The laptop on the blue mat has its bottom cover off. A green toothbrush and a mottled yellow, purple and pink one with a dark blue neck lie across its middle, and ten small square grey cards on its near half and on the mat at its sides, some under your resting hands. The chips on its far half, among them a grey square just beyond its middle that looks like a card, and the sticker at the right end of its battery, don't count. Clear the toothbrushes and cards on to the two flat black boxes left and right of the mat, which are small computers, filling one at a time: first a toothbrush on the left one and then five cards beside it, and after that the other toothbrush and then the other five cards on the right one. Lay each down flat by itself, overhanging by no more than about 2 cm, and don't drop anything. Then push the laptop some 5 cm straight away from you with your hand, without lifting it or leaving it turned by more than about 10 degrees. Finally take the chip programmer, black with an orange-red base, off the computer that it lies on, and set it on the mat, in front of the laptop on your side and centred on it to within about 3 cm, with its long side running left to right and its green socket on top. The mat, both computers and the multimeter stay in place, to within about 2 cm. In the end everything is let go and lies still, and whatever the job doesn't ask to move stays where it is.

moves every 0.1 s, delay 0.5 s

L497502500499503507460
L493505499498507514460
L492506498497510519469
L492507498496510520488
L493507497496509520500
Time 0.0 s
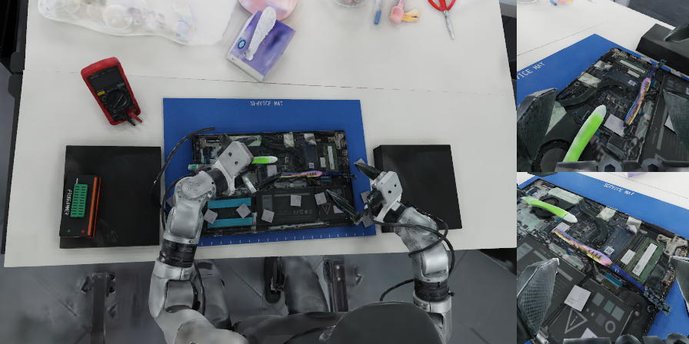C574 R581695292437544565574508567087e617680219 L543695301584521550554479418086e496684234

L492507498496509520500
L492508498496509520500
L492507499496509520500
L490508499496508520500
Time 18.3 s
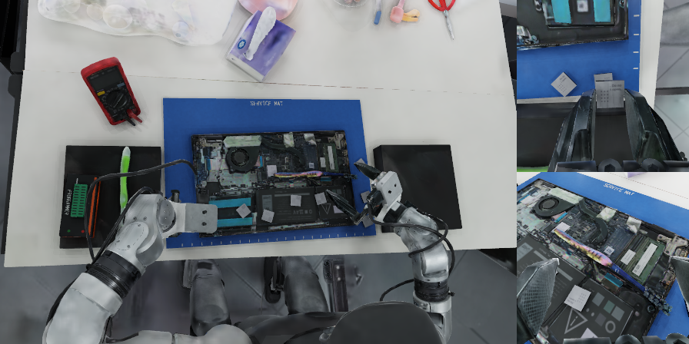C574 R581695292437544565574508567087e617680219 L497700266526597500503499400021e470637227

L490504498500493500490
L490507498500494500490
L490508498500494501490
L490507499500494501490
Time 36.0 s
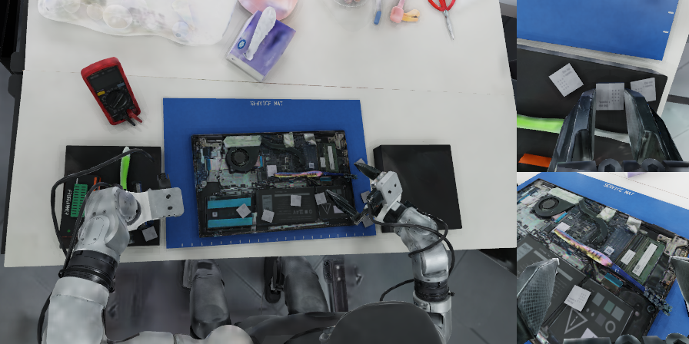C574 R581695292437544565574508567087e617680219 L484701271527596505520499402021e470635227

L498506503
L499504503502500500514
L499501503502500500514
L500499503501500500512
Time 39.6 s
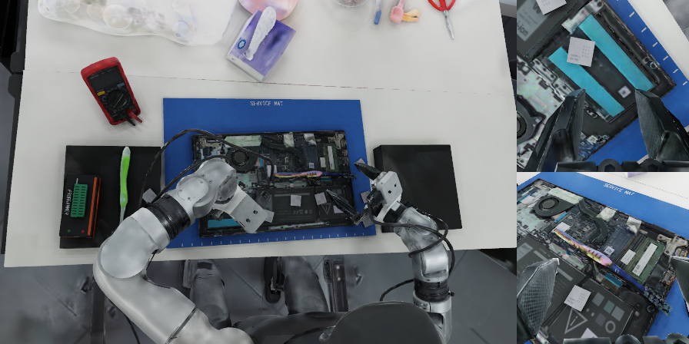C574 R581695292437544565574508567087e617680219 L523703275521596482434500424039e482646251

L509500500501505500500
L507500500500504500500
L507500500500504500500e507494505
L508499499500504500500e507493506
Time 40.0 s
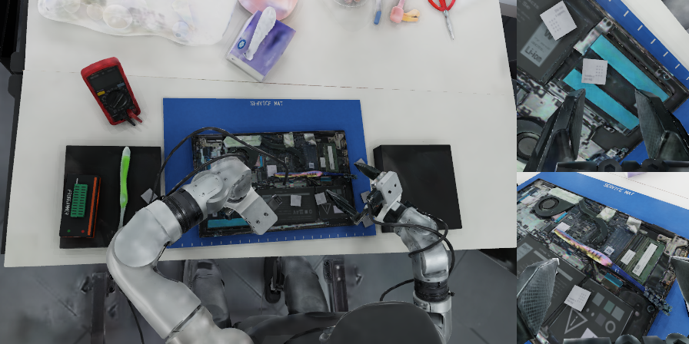C574 R581695292437544565574508567087e617680219 L527704275520596480428500431039e486647254

L506500498499503500500
L504501496
L503499498
L503498498
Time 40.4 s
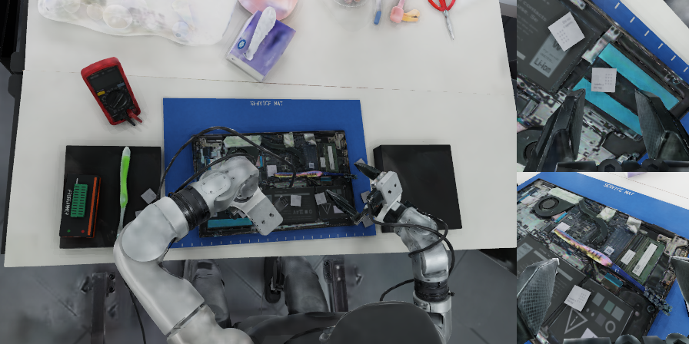C574 R581695292437544565574508567087e617680219 L530705276518596480425500434039e488648255

L503498499
L503498499
L502499499
hold
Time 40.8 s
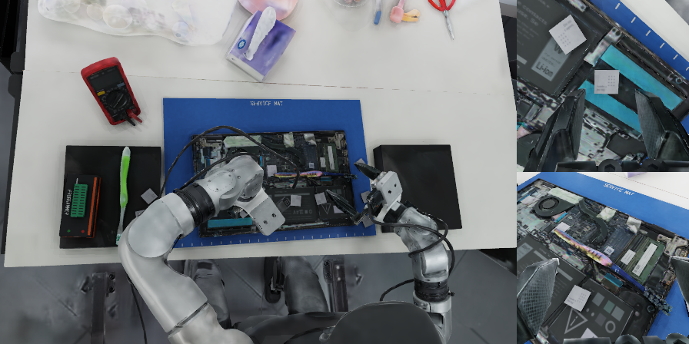C574 R581695292437544565574508567087e617680219 L531705276517596479423499436039e489646257

hold
hold
L500505500
L500509500
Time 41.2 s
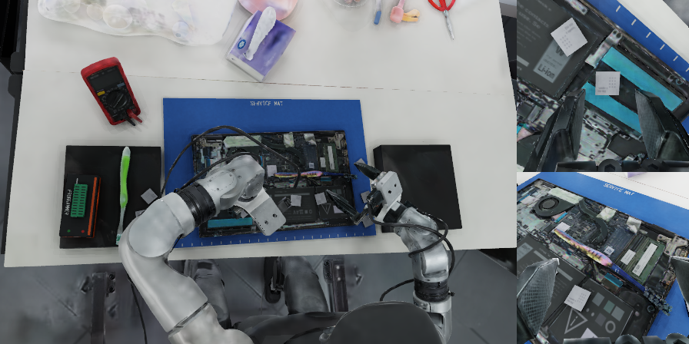C574 R581695292437544565574508567087e617680219 L531705275517596479423499436039e489646257

L500510500
L499510500
L499510501
L498510500
L498509500
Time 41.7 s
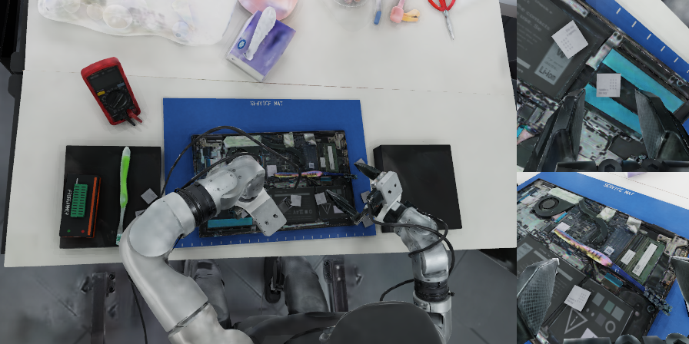C574 R581695292437544565574508567087e617680219 L532705275518596478423500437039e490646257

L498509500
L498506500501500500460
L498504500501500500460
L497503499500500501474
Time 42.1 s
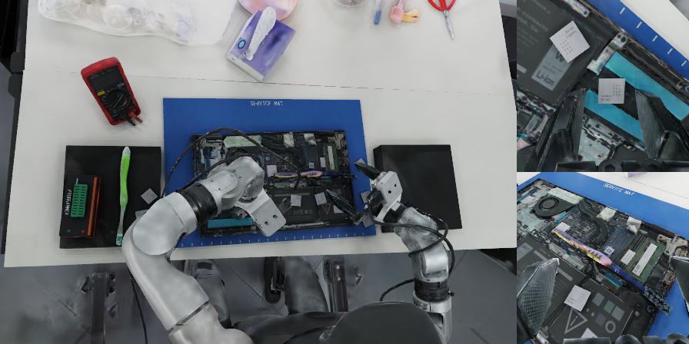C574 R581695292437544565574508567087e617680219 L532708275518596478423500437039e490648257

L496503499499500502479
L496503499499500502479
L497503498500500501479
L497503498
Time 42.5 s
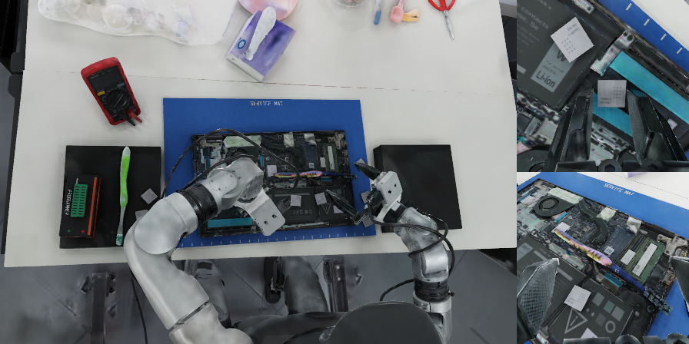C574 R581695292437544565574508567087e617680219 L533710276519596480423502436024e491649257

L497503499
L497503499
L497503499
L497503499
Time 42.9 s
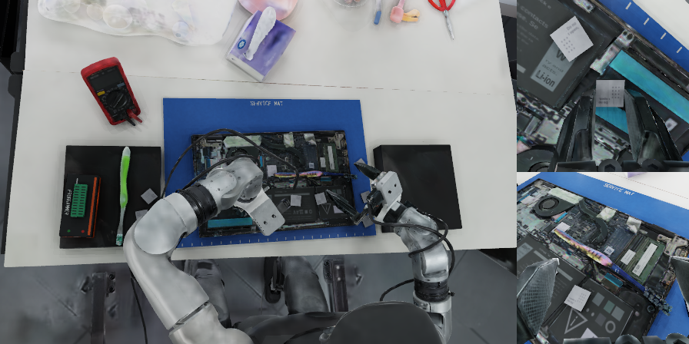C574 R581695292437544565574508567087e617680219 L533710276519596480423502437021e491649257

L497503499
L497503499
L497503499
L497492499499498501490
L497481499499496501490
L493472502499490500490
L491467507500485499490
L482477511500480499490
L478486514500479499490
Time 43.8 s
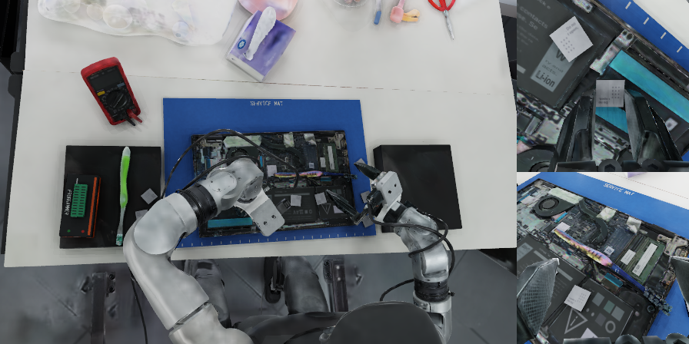C574 R581695292437544565574508567087e617680219 L532710276519596480423502437021e490648257

L475493515500478499490
L476496516500477499490
L475497516500476499490
L476498516500476498490
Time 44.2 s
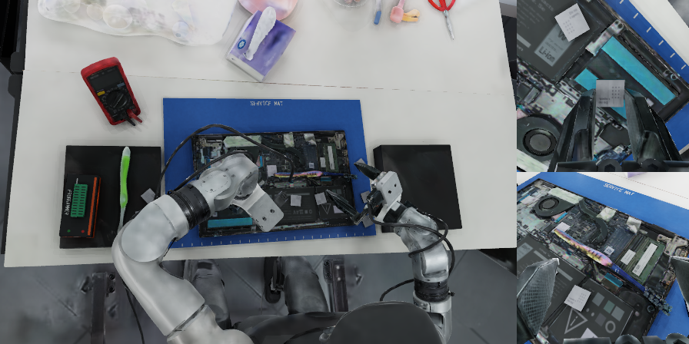C574 R581695292437544565574508567087e617680219 L528702277519596482431500427021e487644255

L475498517501475498490
L475498517501475499490
L476497517501476499490
L475497516500476499490
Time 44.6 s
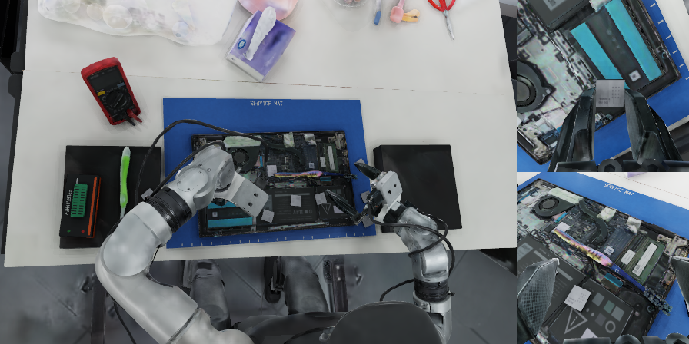C574 R581695292437544565574508567087e617680219 L519700281522597487452499412021e482642251

L474498516501475499490
L474498516501475499490
L473498517501475499490
L472497518501475499490
